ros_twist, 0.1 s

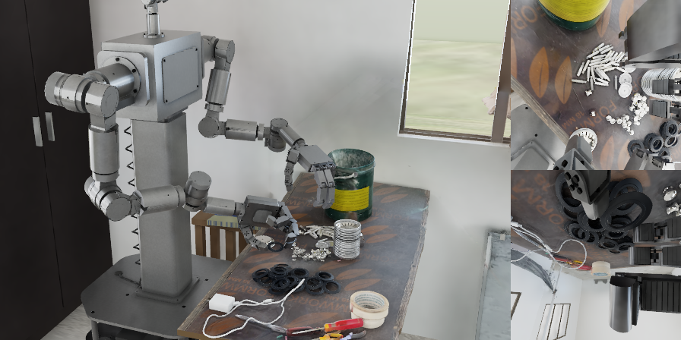R 438 -102 84, 52 -62 -59, -85 -46 -26, 42, tips -59 -65 137, -71 -119 138, -43 -128 132, -5 -90 64. L 460 137 163, -35 -15 -92, 93 -19 -32, 99, tips -59 60 142, -82 170 130, -60 197 128, -11 105 32. Camera 951 -1673 926, -33 88 -34, 94 35 0

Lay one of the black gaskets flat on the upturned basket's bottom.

right_twist: {linear: {x: -0.161, y: 0.212, z: -0.021}, angular: {x: -0.16, y: 0.04, z: 0.61}}
right_gripper: {position: 0.041}
right_thumb: {thumb_x: 0.000, thumb_y: 0.000, thumb_z: 0.000}
right_index: {index_x: 0.000, index_y: 0.000, index_z: 0.000}
right_middle: {middle_x: 0.000, middle_y: 0.000, middle_z: 0.000}
right_ring: {ring_x: 0.000, ring_y: 0.000, ring_z: 0.000}
left_twist: {linear: {x: 0.000, y: 0.000, z: 0.000}, angular: {x: 0.00, y: 0.00, z: 0.00}}
left_gripper: {position: 0.099}
left_thumb: {thumb_x: 0.000, thumb_y: 0.000, thumb_z: 0.000}
left_index: {index_x: 0.000, index_y: 0.000, index_z: 0.000}
left_middle: {middle_x: 0.000, middle_y: 0.000, middle_z: 0.000}
left_ring: {ring_x: 0.000, ring_y: 0.000, ring_z: 0.000}
